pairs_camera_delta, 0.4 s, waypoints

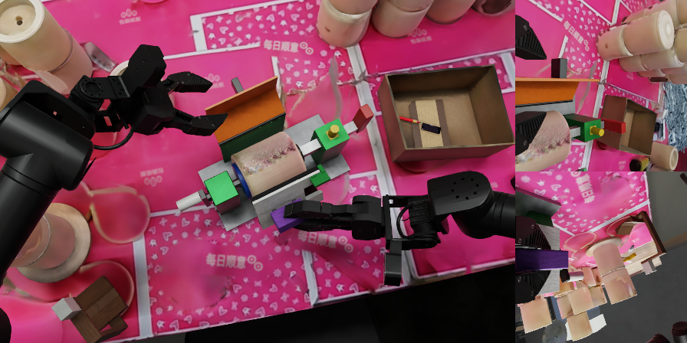R 68 89 852, -97 -1 24, -19 -59 -79, 24. L -82 -130 797, 67 -15 73, 43 88 -21, 64. Camera 1021, 0 -25 -97

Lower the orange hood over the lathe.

R: position x=+0 y=+0 z=+0 rotation rx=-0.1 ry=+0.0 rz=-0.1 grip=-24 | L: position x=+25 y=-28 z=+11 rotation rx=-1.2 ry=-1.6 rz=-0.3 grip=+1
